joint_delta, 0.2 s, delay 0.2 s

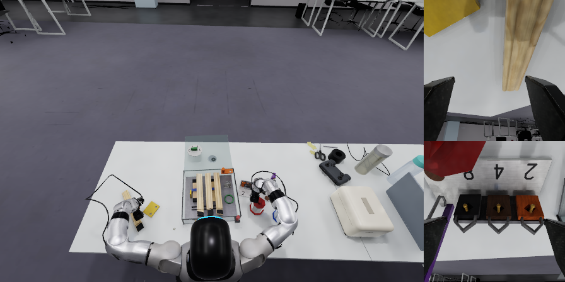R joints -73 -73 72 16 -33 -49 54, 335 -241 108, 33 -11 -94, 28 96 -1, 79. L joints -65 93 -86 16 49 -40 -23, 281 373 73, 40 21 -89, -50 87 -2, 59. Camera -108 13 1027, 65 -3 -76, -3 -100 2

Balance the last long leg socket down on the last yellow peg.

R500500500500500500500501 L521495485553529496552501
